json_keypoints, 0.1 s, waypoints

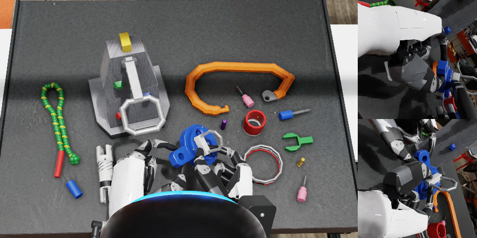R 303 -49 94, 81 58 5, 53 -70 -47, 10, tips 5 89 179, -5 116 176, -14 82 116, -32 84 115, -51 89 116. L 285 -11 98, 55 -83 -9, -81 -50 -31, 25, tips -2 -78 183, -12 -121 179, -21 -81 116, -38 -83 114, -56 -87 113. Camera 2 17 861, 42 -3 -91, -1 -100 3
{"right": {"points": [205.3, -119.0, 87.9, 295.0, -39.0, 101.4, 310.8, -59.8, 87.5], "thumb": [5.3, 88.8, 179.2], "index": [-5.2, 115.7, 176.5], "middle": [-14.4, 81.6, 115.9], "ring": [-32.0, 83.7, 114.9], "little": [-50.6, 88.6, 116.1]}, "left": {"points": [219.1, 89.1, 108.9, 266.4, -22.1, 91.2, 303.1, 0.5, 105.0], "thumb": [-2.4, -77.9, 182.6], "index": [-12.2, -121.1, 178.7], "middle": [-20.9, -81.1, 115.9], "ring": [-37.7, -82.6, 113.7], "little": [-55.7, -87.2, 112.7]}}

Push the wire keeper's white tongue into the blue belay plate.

{"right": {"points": [204.5, -117.7, 87.1, 288.5, -30.4, 104.1, 314.3, -64.0, 81.7], "thumb": [5.3, 88.2, 179.5], "index": [-5.2, 115.3, 176.3], "middle": [-14.4, 81.7, 115.7]}, "left": {"points": [219.9, 88.1, 111.3, 276.3, -17.3, 96.6, 292.6, -7.5, 102.7], "thumb": [-2.3, -77.0, 182.9], "index": [-12.3, -120.0, 178.4]}}
